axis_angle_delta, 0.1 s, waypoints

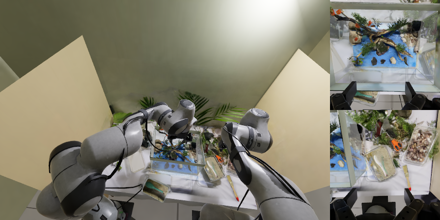R 341 -374 354, 0 0 -100, -4 -100 0, 88. L 378 -75 335, 1 0 -100, 0 -100 0, 88. Camera -73 -5 1109, 68 4 -73, 10 -99 3

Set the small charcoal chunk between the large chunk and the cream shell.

right rotation: 1.00 -0.05 0.01 0.2; gripper: 8.8
left position: -0.7 0.5 0.9; rotation: 0.11 0.93 -0.35 0.8; gripper: 8.8
